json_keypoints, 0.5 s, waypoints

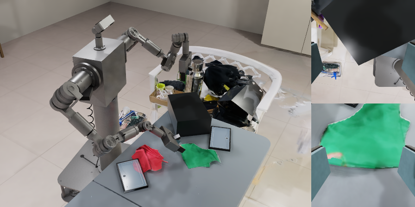R 505 -44 97, 56 43 -71, 61 -80 0, 70. L 395 407 312, 3 0 -100, 0 -100 0, 82. Camera 878 -1468 1406, -29 77 -56, 94 35 0
{"right": {"points": [437.6, -95.2, 182.1, 477.9, -8.2, 97.1, 532.4, -79.8, 97.2]}, "left": {"points": [390.6, 406.9, 432.4, 394.5, 356.4, 312.3, 394.6, 458.4, 312.7]}}

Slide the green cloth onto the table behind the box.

{"right": {"points": [466.1, -53.4, 188.6, 510.2, 35.4, 106.5, 564.2, -40.6, 106.2]}, "left": {"points": [390.7, 406.8, 432.4, 394.6, 356.3, 312.3, 394.7, 458.3, 312.7]}}
